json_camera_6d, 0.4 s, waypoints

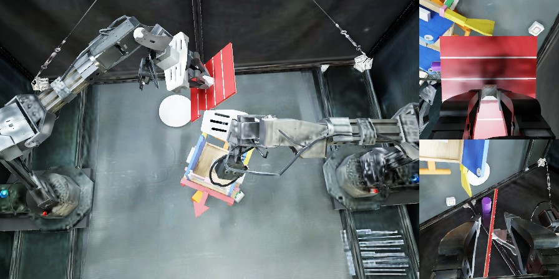R 10 -46 713, -44 -12 89, -88 -16 -46, 34. L -9 -147 752, 59 32 74, -5 -90 43, 20. Camera 981, -1 -32 -95
{"right": {"position": [0.010, -0.046, 0.713], "rotation": [-0.199, 0.979, 0.037, -0.875, -0.160, -0.457], "gripper": 0.034}, "left": {"position": [-0.009, -0.147, 0.752], "rotation": [-0.808, 0.289, 0.513, -0.048, -0.901, 0.432], "gripper": 0.020}}

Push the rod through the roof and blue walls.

{"right": {"position": [0.006, -0.044, 0.731], "rotation": [-0.192, 0.981, 0.036, -0.886, -0.157, -0.436], "gripper": 0.036}, "left": {"position": [-0.009, -0.147, 0.752], "rotation": [-0.808, 0.289, 0.513, -0.049, -0.901, 0.431], "gripper": 0.000}}
